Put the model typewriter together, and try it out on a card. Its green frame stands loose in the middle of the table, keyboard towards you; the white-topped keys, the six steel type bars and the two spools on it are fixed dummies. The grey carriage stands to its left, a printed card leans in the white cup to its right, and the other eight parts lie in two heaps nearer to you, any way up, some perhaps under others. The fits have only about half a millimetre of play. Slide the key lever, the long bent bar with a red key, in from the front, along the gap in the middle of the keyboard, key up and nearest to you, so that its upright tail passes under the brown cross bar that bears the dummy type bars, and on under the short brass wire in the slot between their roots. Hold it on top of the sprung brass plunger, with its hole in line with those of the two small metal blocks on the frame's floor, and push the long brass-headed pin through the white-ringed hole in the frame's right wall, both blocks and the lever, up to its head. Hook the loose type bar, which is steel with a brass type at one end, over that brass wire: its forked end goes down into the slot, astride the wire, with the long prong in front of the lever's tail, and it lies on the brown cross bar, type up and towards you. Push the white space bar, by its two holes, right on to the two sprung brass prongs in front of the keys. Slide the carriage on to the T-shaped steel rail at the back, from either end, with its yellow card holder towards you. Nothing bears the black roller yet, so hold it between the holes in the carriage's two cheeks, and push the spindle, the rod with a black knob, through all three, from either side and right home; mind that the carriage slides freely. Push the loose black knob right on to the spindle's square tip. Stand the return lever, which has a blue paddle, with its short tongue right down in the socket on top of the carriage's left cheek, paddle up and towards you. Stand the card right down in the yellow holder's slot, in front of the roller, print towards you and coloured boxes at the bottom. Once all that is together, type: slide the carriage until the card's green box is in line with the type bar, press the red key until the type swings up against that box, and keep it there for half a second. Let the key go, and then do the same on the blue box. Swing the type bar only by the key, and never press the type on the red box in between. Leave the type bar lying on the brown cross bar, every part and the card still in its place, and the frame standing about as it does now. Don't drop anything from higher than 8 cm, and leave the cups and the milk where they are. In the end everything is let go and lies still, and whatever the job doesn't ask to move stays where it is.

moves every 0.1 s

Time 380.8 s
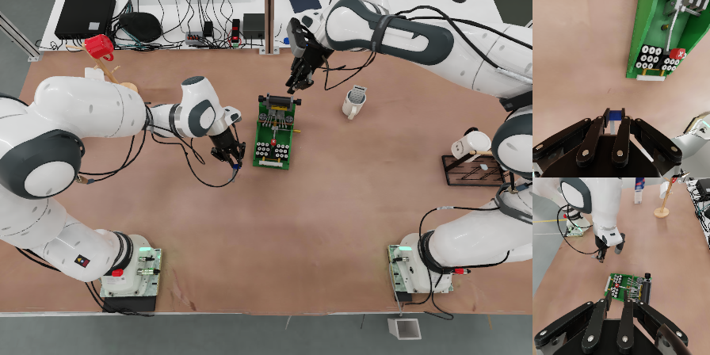C569 R515681395456589486483507598028e621604314 L473737356530588463594467498028e396603309

R478471431538475488500 L557461521494545459490
R478474434537475487500 L557464522496544457490
R481492443533477487500 L558465523498541454490
R482509452530479488500 L558464523499538451490
R486539465524483490500 L555464522500533451490
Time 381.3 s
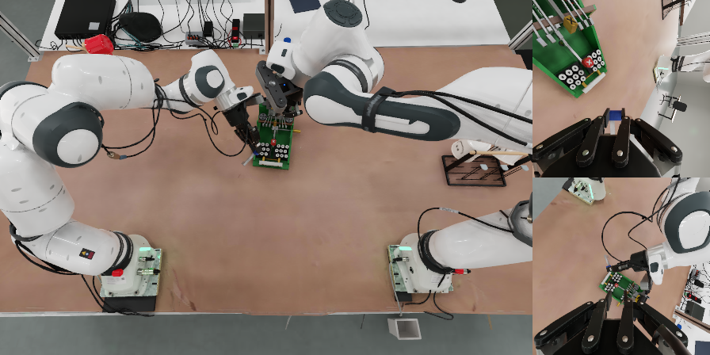C569 R505674370471595513452474584028e620596291 L493721363548564440547423456028e397613325

R488562473519487492500 L552466522501530453490
R489578479515490493500 L541473518501522462490
R487585480512491494500 L532479514501517470490
R483577481509492496500 L520488508500510483490
R479568481506492498500 L511493503499506491490
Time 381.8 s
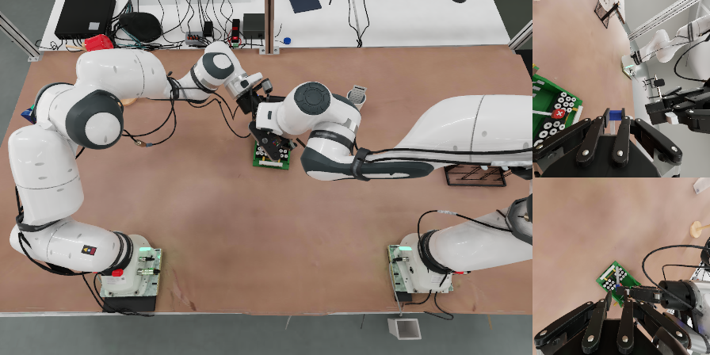C569 R504700362480594528437466570028e617597293 L506713369556543429498415448028e397627338

R480546486503494501500 L504496499499503497490
R483529492501496502500 L501497497
R486513497501498503500 L499497496
R489504500501500503500 L498498496
R489500500501500503500 L498499497
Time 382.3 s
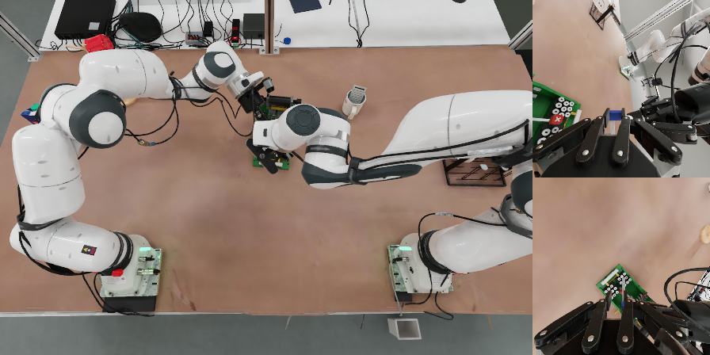C569 R502710359481594529434466567028e615599299 L507712369556541428495415448028e398629339

R489499499501500503500 L498500498
R489499499501500503500
R490499500501500503500
R491500500
R493501500
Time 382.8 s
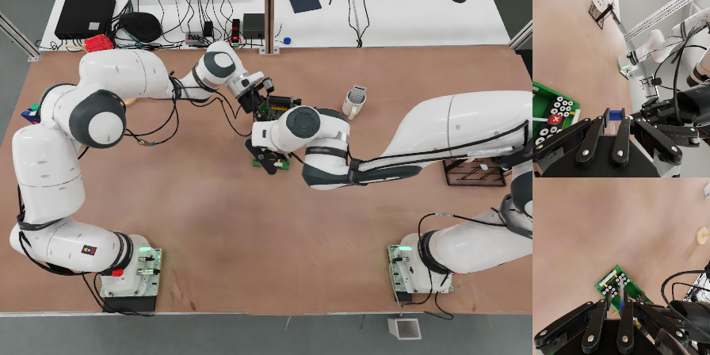C569 R500710359479593530434464566028e614599299 L507712369555540427495414449028e398629339

R495502500
R497502500
R498501501
hold
hold
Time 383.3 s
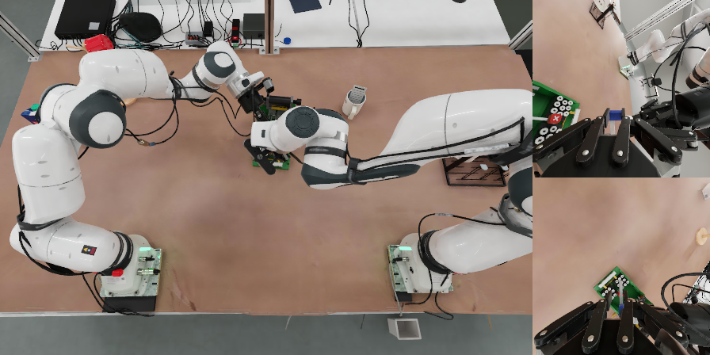C569 R499710359478593529435464566028e614600300 L507712369555540427496414449028e398629339

hold
hold
hold
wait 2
R500501500
R499503501
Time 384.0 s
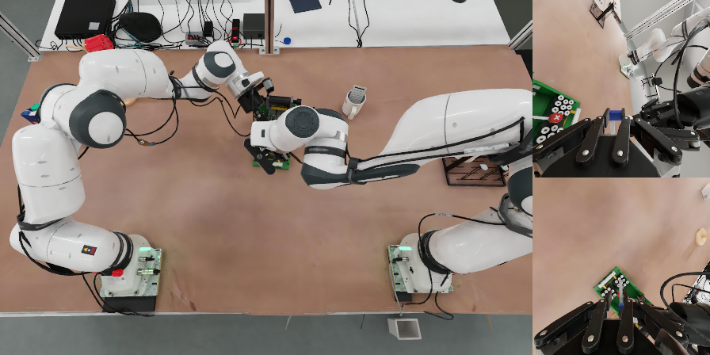C569 R499710359478593529434463566028e614600301 L507712369555541427496414449028e398629339

R497507504
R495511506
R493514507499501500495
R492516507498500501495
R492513505498500501495
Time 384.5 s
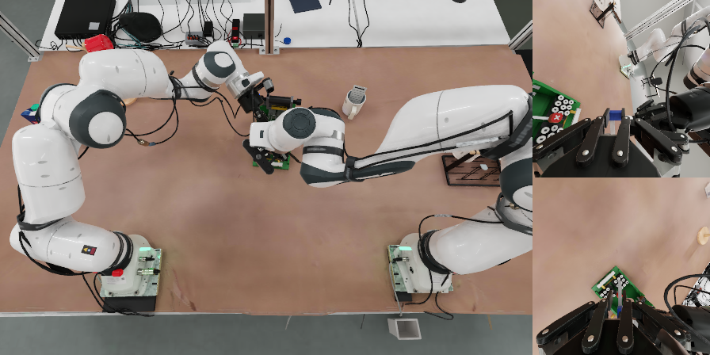C569 R498714361479593530434464566023e612601304 L507712369555541427496414449028e398629339

R493511504
R494509503
R495508502
R495508502
R495508503
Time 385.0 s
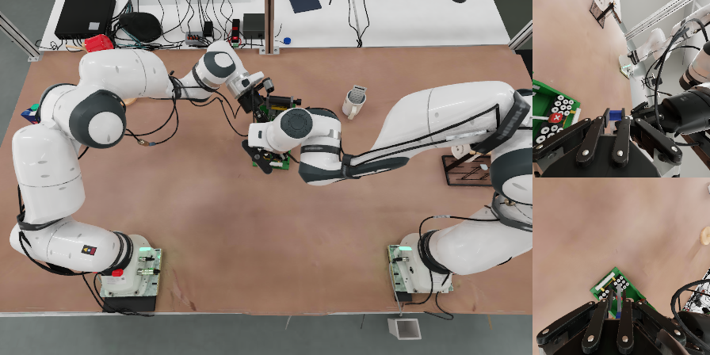C569 R497717362478593529434464566023e611603307 L507712369555541427496414449028e398629339

R495507503
R496505502
R496503501
R497501501
R497500500
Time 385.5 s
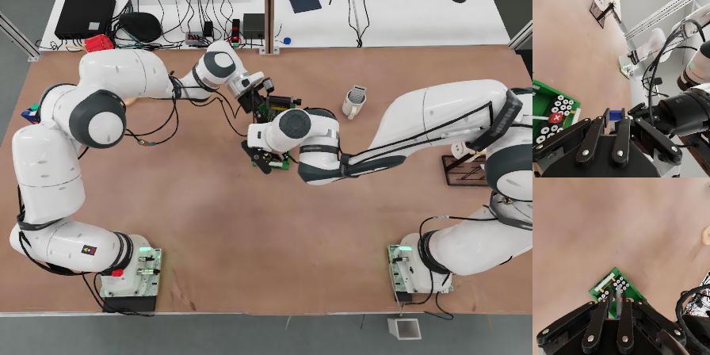C569 R496719363478593529434464566023e610604309 L507712369555541427496414449028e398629339

R498499500
R498499500
hold
R499500500500501500478
R500500500500500500478
R500500500500500500478
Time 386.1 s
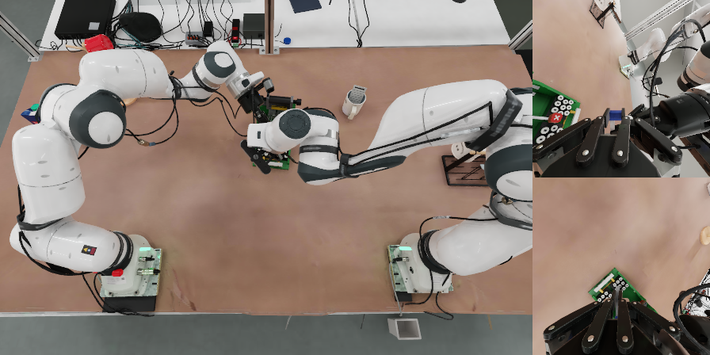C569 R496719363478593529434464566008e610604309 L507712369555541427496414449028e398629339

R500500500500500500493
R500500500500500500493
R500500500500500500493
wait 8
L500500500500500500514
L500500500500500500514
L500500500500500500514
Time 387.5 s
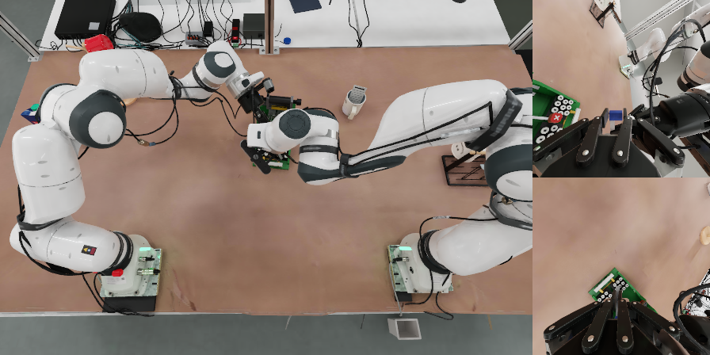C569 R496719363478593529434464566008e610604309 L507712369555541427496414449034e398629339

L500500500500500500507
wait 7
L499499501
L499499502
L494496508
L490493513
R500500501500501500493 L483491524502499497500
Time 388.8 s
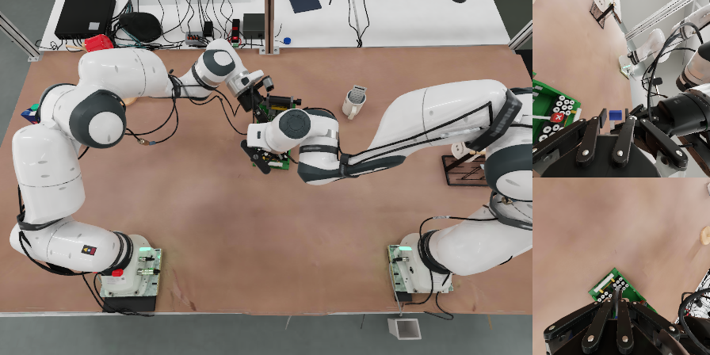C569 R496719363478593529435464566008e610604309 L506711370555541427496415448041e397629339

R500500502500502500493 L477491533504498494500
R501498510498512502493 L470499547511495485500
R501496517496521504493 L465506556518493476500
R502493531493537507493 L463515566527489467500
R503492541490550509493 L464520570533485461500
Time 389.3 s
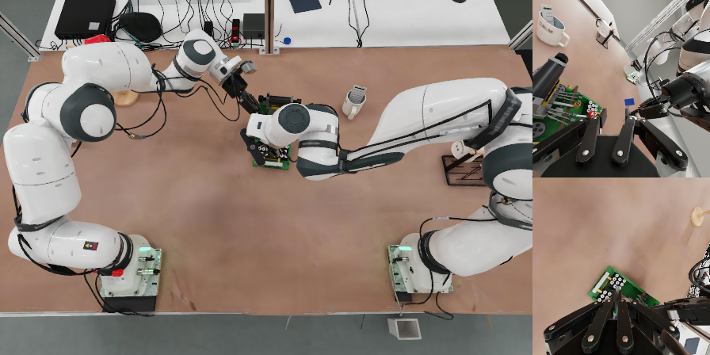C569 R496717367479593531449462578008e609604309 L497711388566542437485426435041e391629341

R502490549488560511493 L465524570538483461500
R501490551487566513493 L466525568541481462500
R499490551487568514493 L469523563541481468500
R498490551488569515493 L473522559540481472500
R497490550490570516493 L481517546531485479500
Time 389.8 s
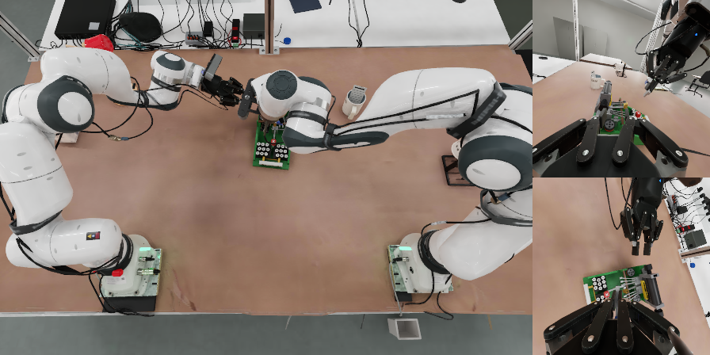C569 R499712391491593535539471587008e604610315 L482720417593528476481482404041e375631345

R496490550492570516493 L487512534524488485500
R496490550493570517493 L495506520514492491500
R495490549494570517493 L500501512508494494500
R495494545496564516493 L502498506504495496500
R494499541497558515493 L502498505502496497500
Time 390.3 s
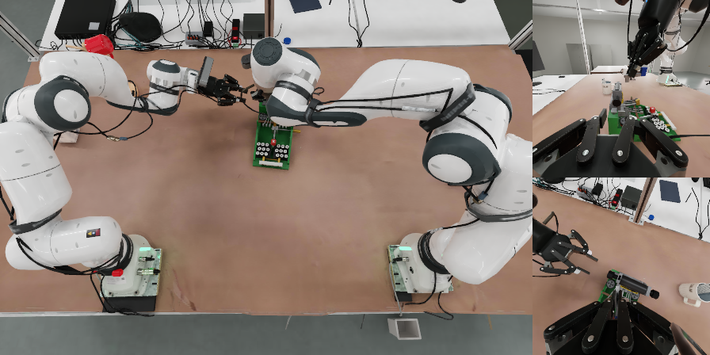C569 R501708410501593536595487530008e596618320 L479723422596523485485498401041e371635347

R493508529497542512493 L501499504502496497500
R492514518496530509493 L500500504501496498500
R493514507496517505493 L499501503501497498500
R495511499495509503493
R496505495495504502493 L499501499
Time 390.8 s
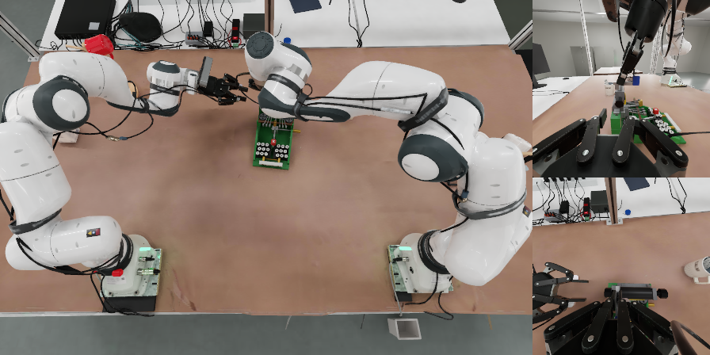C569 R499712420506593536600497492008e590627324 L480723424597522488488500401041e371635347

R497500493495502501493
R498497492496502501493
R498497492496501501493
R499498492496501501493
R499499492496501501493
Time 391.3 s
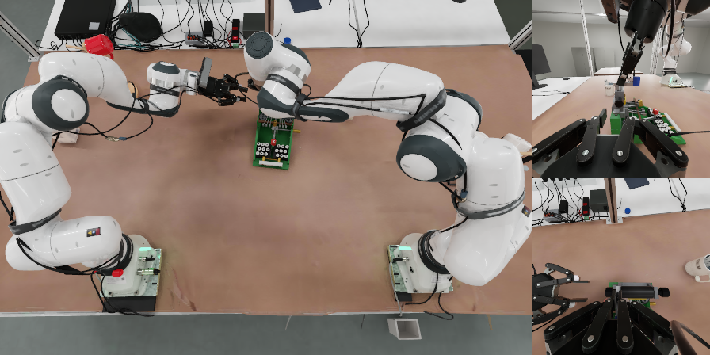C569 R499713419505593535599498490008e590628325 L480723423597521489489500401041e370635347

R500498494496501500493
R500498496
R500498498
hold
hold
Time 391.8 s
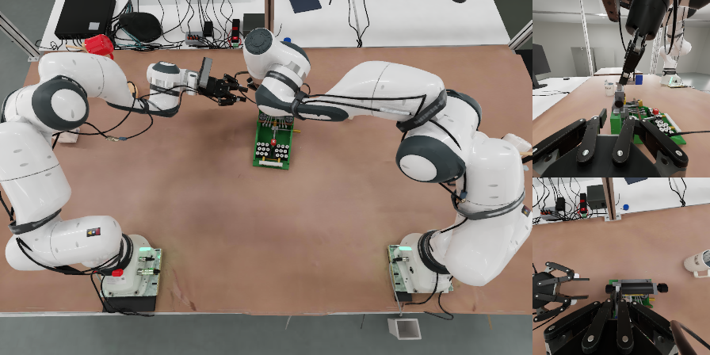C569 R499712418506594533599498488008e589628324 L480723423597521489489500401041e370635347

R501502501
hold
hold
hold
hold
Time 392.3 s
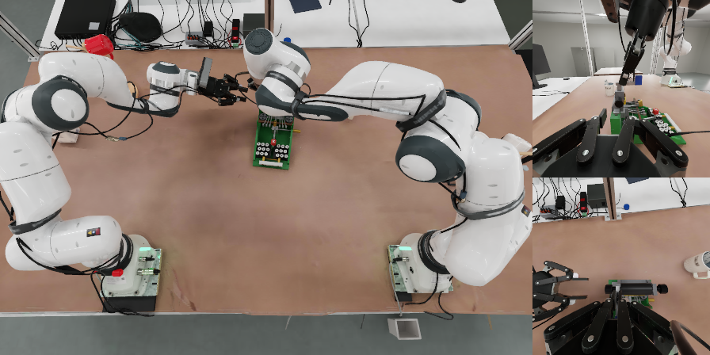C569 R499713418506594532599497490008e589628324 L480723423597521489489500401041e370635347

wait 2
R500500500501500501493
R500501500
R500502500502500502493
R500503500502500503493
R501504500502500502493
R504504499
R504503498
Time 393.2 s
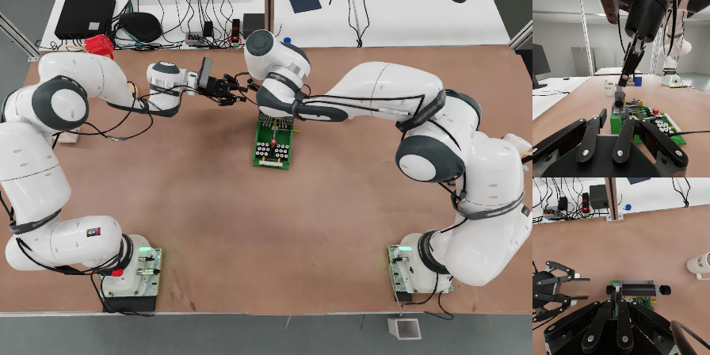C569 R498713419504594533600499490008e589628324 L480723423597521489489500401041e370635347

R504502498
R504501498
R504501498
R504501498
R505501497
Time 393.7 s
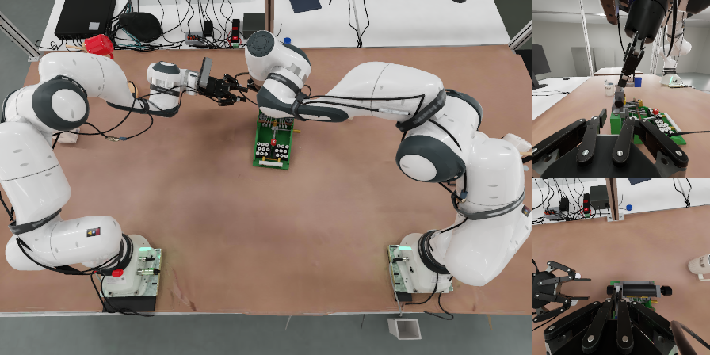C569 R498714419503594534600500491008e590627324 L480723423597521489489500401041e370635347

R505501497
R505501497
R500500500500500500493
R500500500
hold
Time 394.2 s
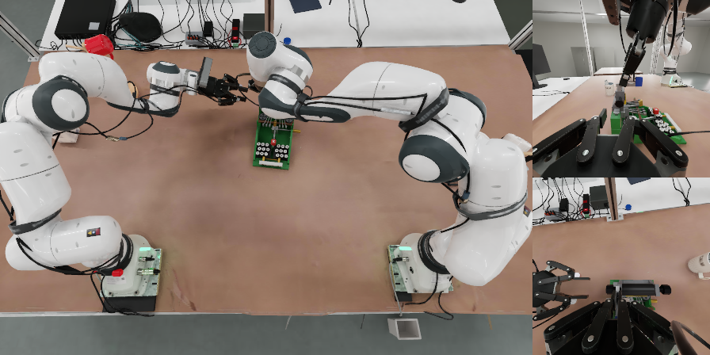C569 R498714418503594534600501490008e590626324 L480723424597521489489500401041e370635347

hold
hold
R499500501500500499493
R500500501
hold
R500500500
R501500500
hold
R501500500
R502501500
hold
R501502500
R501502500
R500503500
R500504500
R500506500
R500508500
R500510500
R500511500
R500513500
R500514500
R500500500
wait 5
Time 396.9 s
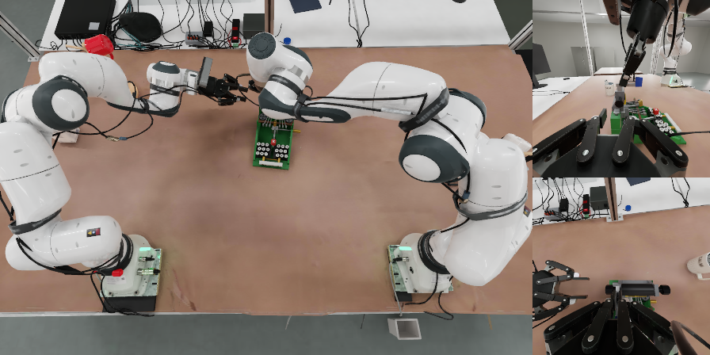C569 R499714418504594534600500490008e590626324 L480723424597521489489500401041e371635347

R501500500
hold
R499500500
R500500500
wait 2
R500501500
R499502500
R499503500
R498504500
R498506500
R498508500
R498509500
R498511500
R498512500
R498513500
R498511501
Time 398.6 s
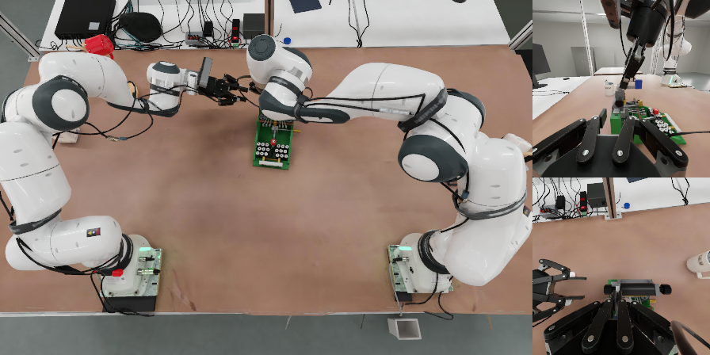C569 R500716418505594533599499490008e590627324 L480723423597521489488500401041e371635347

R497509501
R497506501
R497505501
R497503501
R497503501
R497503501
R497503501
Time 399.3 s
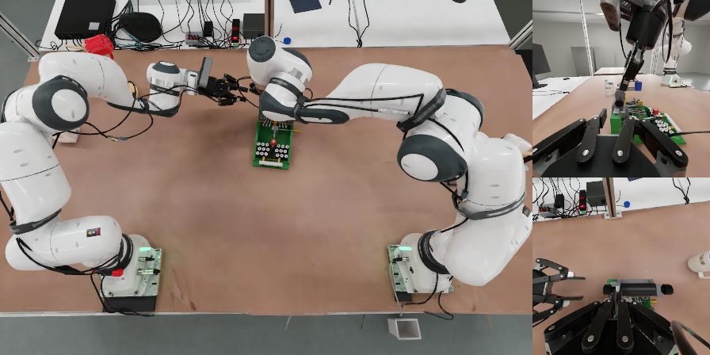C569 R500717418504594533599499490008e590627324 L480723423597521489488500401041e371635347

R497503501
R497503500
R498503500
R498503500
R498503500
R499502500
R499501500500500500514
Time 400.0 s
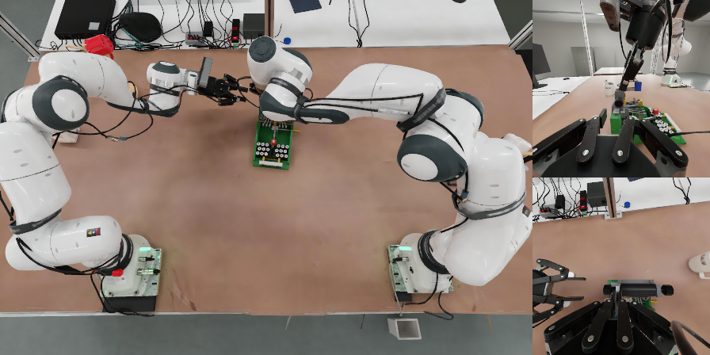C569 R499717418504594534599499490008e590627324 L480723423597521489488500401041e371635347

R500501500500500500512
R500498500500500500512
R500494500
R500484499
R499475498
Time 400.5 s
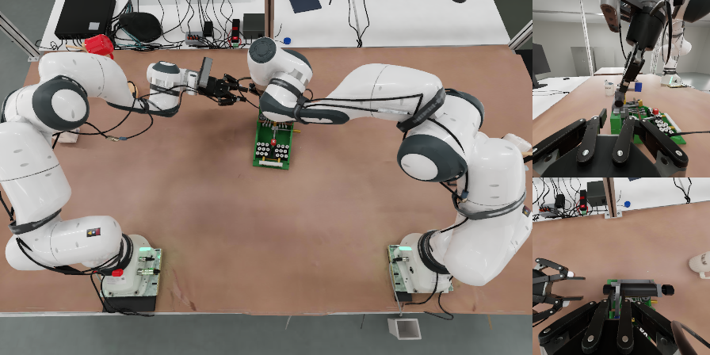C569 R499718418504594534599499490020e590627324 L480723423597521489488500401041e371635347

R505467498499498500500
R511462498498496500500
R531469501494488499500
R549480504491482499500
R572495509488474499500
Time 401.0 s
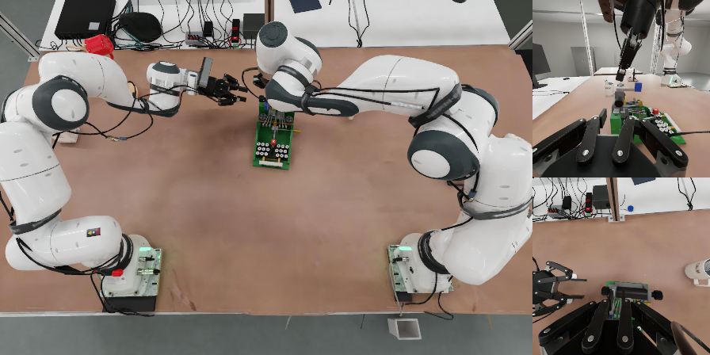C569 R505710421500595530600500499020e596622324 L480723423597521489488500401041e371635347

R584506511487469501500
R590512512488465502500
R590514510488464504500
R587514508490463505500
R583512507490463506500
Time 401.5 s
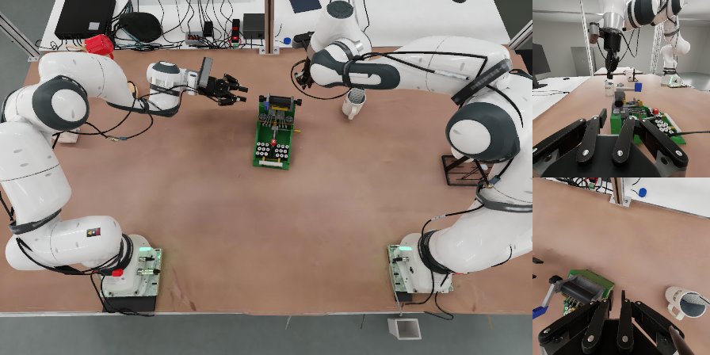C569 R539718430488599512592507539020e615616330 L480723423597521489488500401041e371635347

R580512508492463508500
R578511509492463509500
R577512509492463511500
R575512511492463512500
R572514515493463514500
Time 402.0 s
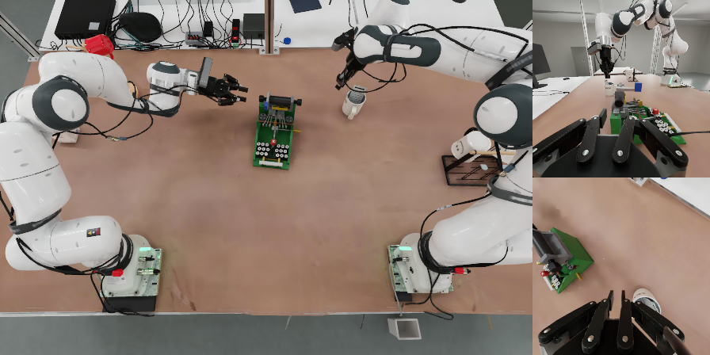C569 R574725435477597495566519572020e631617335 L480723423597521489488500401041e371635347

R569515519494464516500
R556512521495468517500
R545510521496472516500
R524504517497480513500
R508499513498485511500
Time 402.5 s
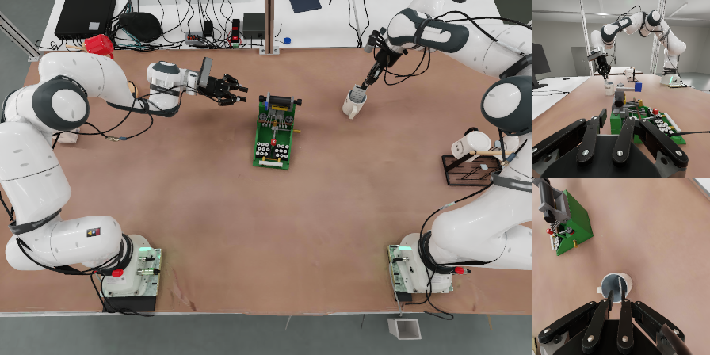C569 R598732441469593482539530587020e643626343 L480723423597521489488500401041e371635347

R496495507498490508500
R491494503498493506500
R491491502499494505500
R493490501499495504500
R494490501499495504500
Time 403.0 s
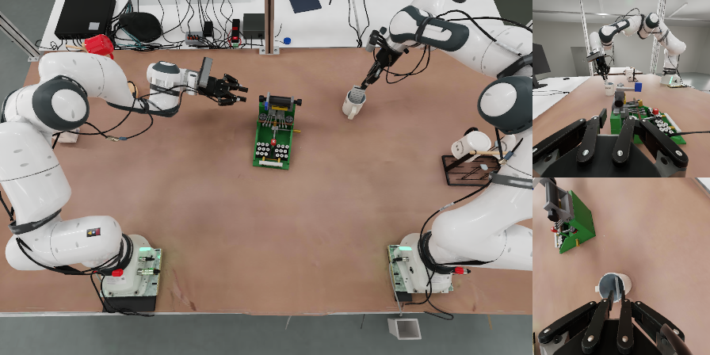C569 R598733442466592479533532589020e644629345 L480723423597521489488500401041e371635347

R495491501499495503500
R496492502500496503500
R497496502500498503500
R498499501
hold
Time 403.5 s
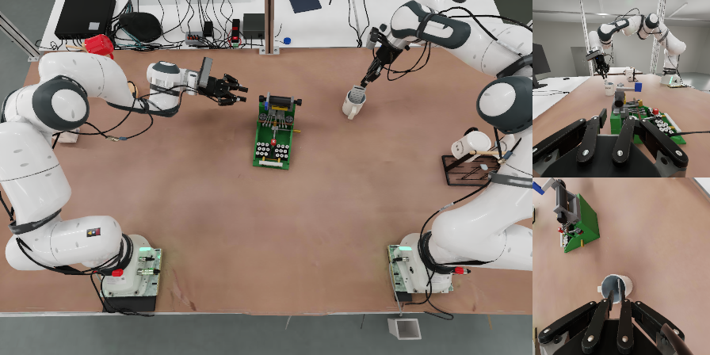C569 R597730443465591478529533590020e644630346 L480723423597521489488500401041e371635347

hold
hold
hold
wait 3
R500501499500498499500
R499502499499497499500
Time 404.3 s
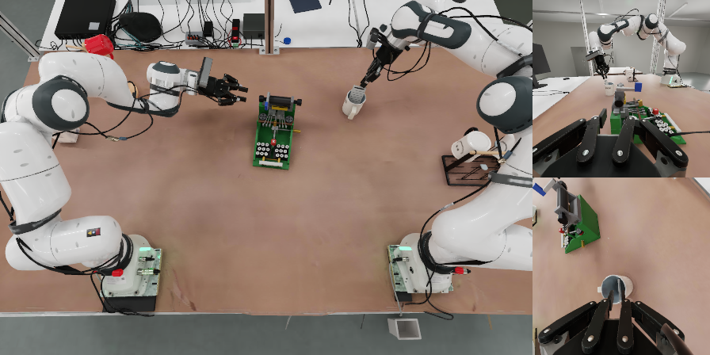C569 R597731442464590477528534590020e645631346 L480723423597521489488500401041e371635347

R498506498498494499500
R496510499498492498500
R495515500499493498500
R495518502500495497500
R498518502501497496500
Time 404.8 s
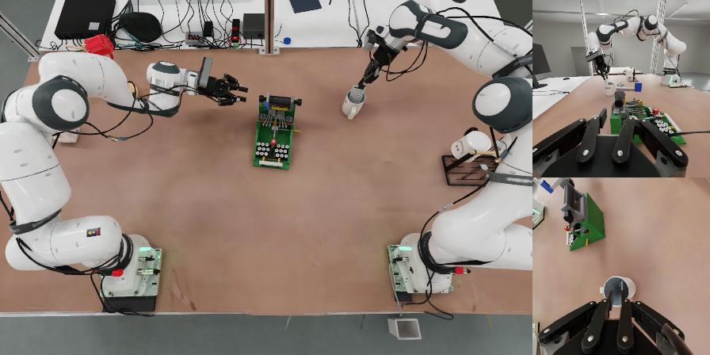C569 R594731441463589474522536591020e644633348 L480723423597521489488500401041e371635347

R500518500500497496500
R501518499500497496500
R501518499500497496500
R501518499500498496500
R501518500500498496500
R501518500500498496500
R501518500500498496500
R501518500500498496500
R501518500500498496500
R501518500500498496500
R501518500500498496500
R502516500500498496500
R503513501500498496500
R505507503500498496500
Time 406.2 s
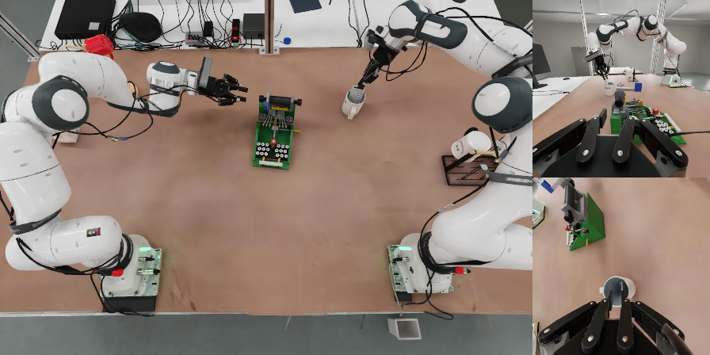C569 R594731441463589473522536591020e644633348 L480723423597521489488500401041e371635347

R507501504500498496500
R508498506500498496500
R509495507501498496500
R508497506501498495500
R507501505501498495500
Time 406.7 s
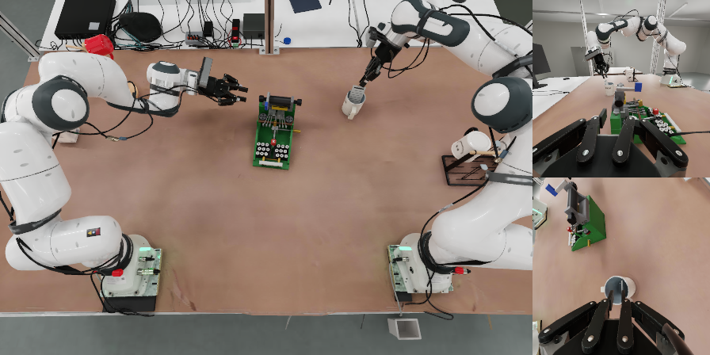C569 R595729442463589473521537591020e644634348 L480723423597521489488500401041e370635347

R507504503501498495500
R506506503501498495500
R506506503501498495500
R506506503501498495500
R505505503501499496500
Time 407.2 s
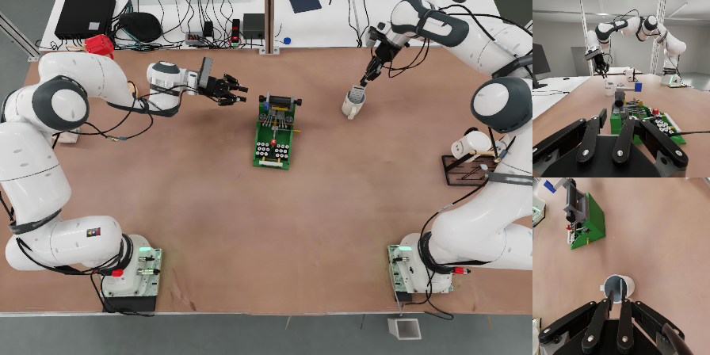C569 R596729442465590473521536591020e644634348 L480723423597521489488500401041e370635347

R503504502
R503502502
R502501501
hold
hold
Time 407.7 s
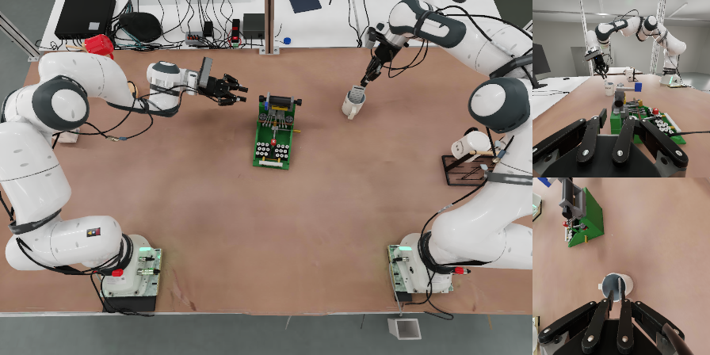C569 R597730443467591473521535591020e643634349 L480723423597521489488500401041e370635347

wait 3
R498503499499500500500
R496506499
R494512498498498500500
R492516497498497501500
R492516497
R494514498
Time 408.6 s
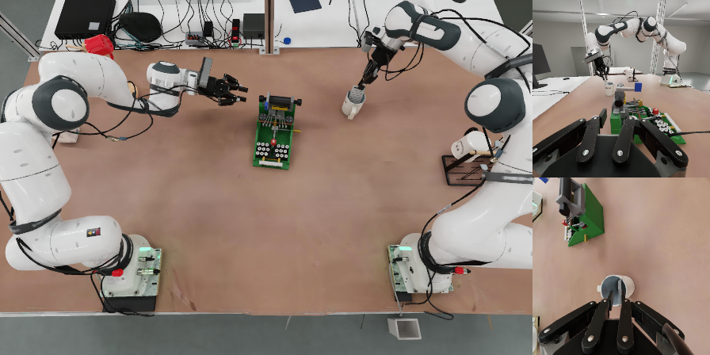C569 R595734442467590471520537591020e642636350 L480723423597521489488500401041e370635347

R496509499
R498505501
R499502502
R499501502
R499501502
R499501502
R499501502
R499501502
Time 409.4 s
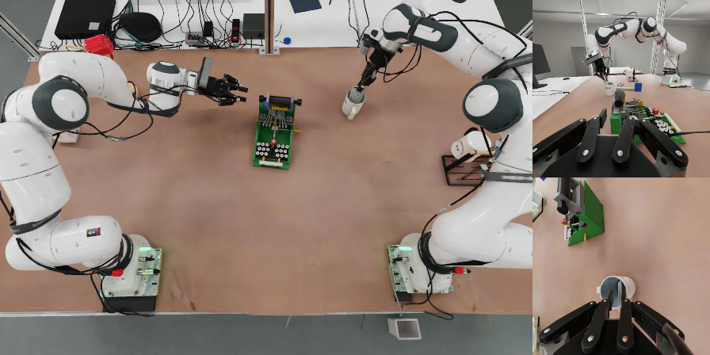C569 R594736441467590470519537591020e642637350 L480723423597521489488500401041e370635347

R500501502
hold
hold
hold
hold
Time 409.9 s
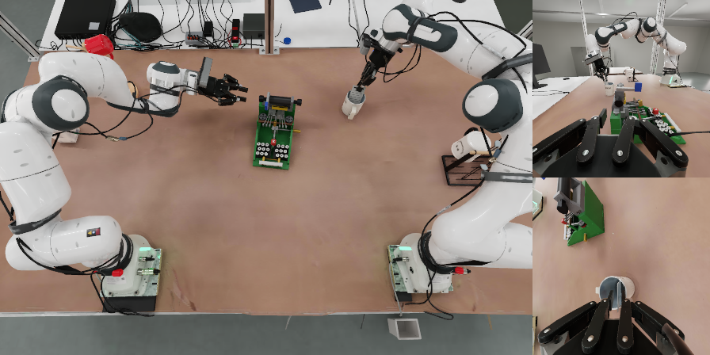C569 R594736441467590471518537591020e642638350 L480723423597521489488500401041e370635347

hold
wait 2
R500500500500500500481 L501493498499498501460
R500500500500500500481 L502485497499497502460
R500500500500500500481 L505465493497494506461
L507447491495490509478
